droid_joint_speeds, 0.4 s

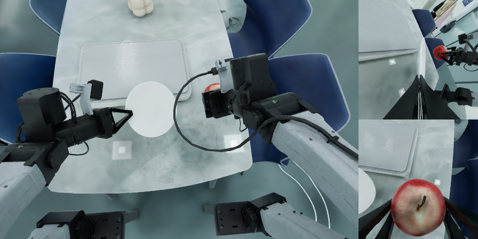R joints 14 71 46 -28 0 0, 319 -152 132, 59 15 -79, 24 -97 0, 78. L joints -2 63 28 -7 47 -18, 274 99 144, 49 -75 -45, -33 -64 70, 3. Camera 52 -7 611, 39 -6 -92, -7 -100 4

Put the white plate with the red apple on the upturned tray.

[0.00, 0.00, 0.00, 0.00, 0.00, 0.00, 0.26, -0.22, 0.29, -0.03, 0.73, -0.64, -0.16, 1.00]
